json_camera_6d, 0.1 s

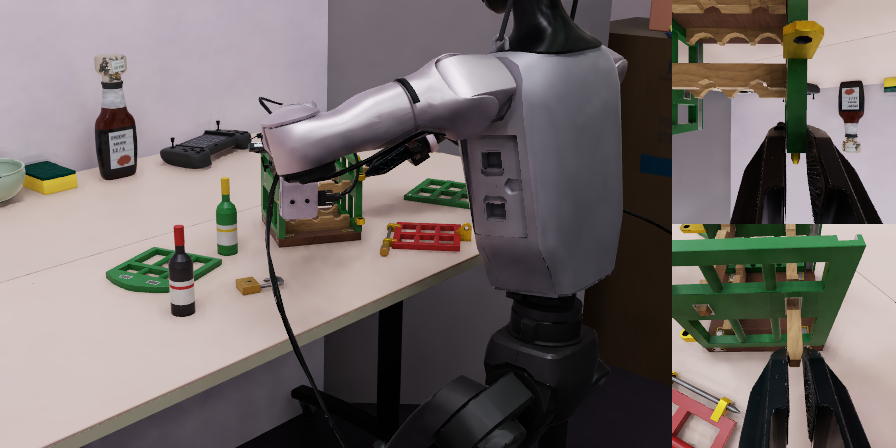R 54 -85 1435, -84 55 -7, -27 -30 91, 8. L -79 -79 1304, -25 20 95, -96 7 -27, 10. Camera 466, 0 -95 -32
{"right": {"position": [0.054, -0.085, 1.435], "rotation": [-0.477, -0.781, -0.403, -0.273, -0.304, 0.913], "gripper": 0.008}, "left": {"position": [-0.079, -0.079, 1.304], "rotation": [0.121, 0.978, -0.171, -0.961, 0.072, -0.267], "gripper": 0.010}}

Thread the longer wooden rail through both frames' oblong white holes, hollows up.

{"right": {"position": [0.052, -0.084, 1.435], "rotation": [-0.479, -0.780, -0.403, -0.276, -0.302, 0.913], "gripper": 0.000}, "left": {"position": [-0.074, -0.054, 1.301], "rotation": [0.145, 0.957, -0.250, -0.963, 0.078, -0.257], "gripper": 0.000}}
